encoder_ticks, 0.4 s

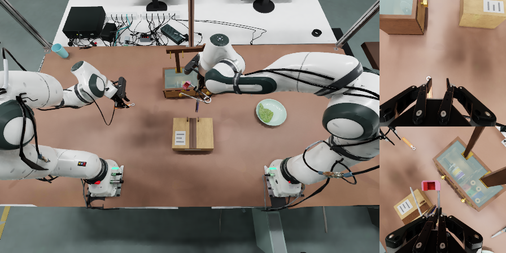R joints 23 12 26 -111 -1 131 -5, 415 -36 243, 6 17 -98, 81 -58 -5, 6. L joints -6 -7 -4 -153 -30 145 101, 406 413 115, 0 -29 -96, -100 -6 2, 44. Camera -110 8 1027, 37 1 -93, 0 -100 -1
2314,2182,2340,790,2041,3534,1992,6,1977,1974,1998,306,1710,3693,3192,44

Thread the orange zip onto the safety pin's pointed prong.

2314,2182,2340,790,2041,3534,1992,0,2062,1972,1970,297,1990,3720,2955,44
